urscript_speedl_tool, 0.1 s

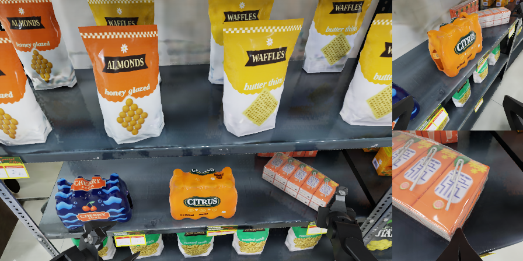R 413 819 507, 17 55 82, 98 0 -21, 0. L -194 679 335, 64 35 69, 68 16 -72, 99. Camera 869, -1 68 73, 100 2 0

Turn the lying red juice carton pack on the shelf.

speedl(in_tool([0.044, 0.017, -0.018, -0.01, 0.05, -0.03]), a=5) # right
rq_move(255) # right
speedl(in_tool([0.000, 0.000, 0.000, 0.00, 0.00, 0.00]), a=5) # left
rq_move(0) # left
